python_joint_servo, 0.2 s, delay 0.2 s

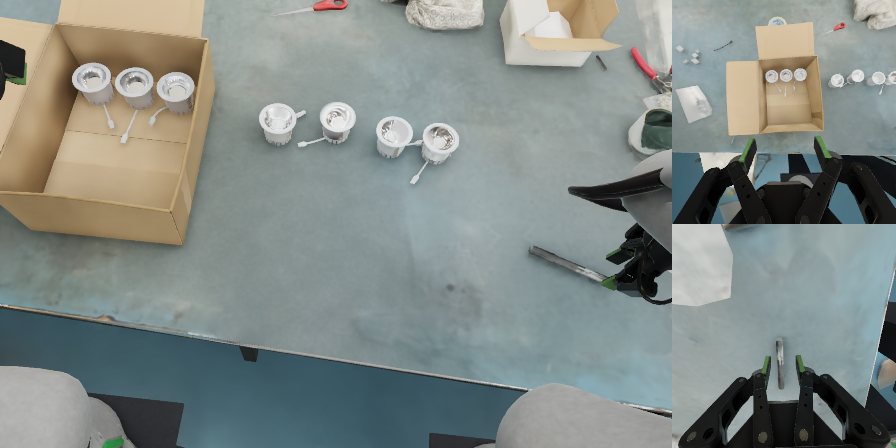R joints -36 2 7 -155 12 154 69, 351 -487 56, 1 10 -99, -96 28 2, 40. L joints 6 -63 7 -161 1 125 11, 342 369 383, 47 -1 -89, 2 -100 2, 86. Camera 0 0 850, 42 -3 -91, 10 -99 8
right.servo_j([-0.629, 0.038, 0.125, -2.701, 0.208, 2.695, 1.197])
right.gripper.move(0.040)
left.servo_j([0.107, -1.104, 0.123, -2.811, 0.015, 2.188, 0.194])
left.gripper.move(0.086)

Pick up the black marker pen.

right.servo_j([-0.632, 0.045, 0.124, -2.698, 0.234, 2.716, 1.198])
